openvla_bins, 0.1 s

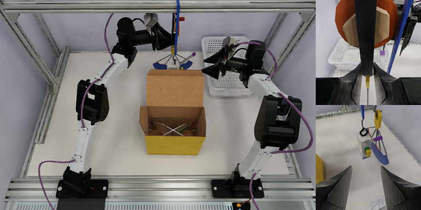R 196 -166 924, -94 -24 25, 34 -81 49, 54. L 65 -267 902, 99 -13 -7, 8 87 -49, 18. Camera 954, -1 -51 -86

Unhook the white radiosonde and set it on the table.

128 128 128 128 128 128 164 129 129 129 129 129 128 0
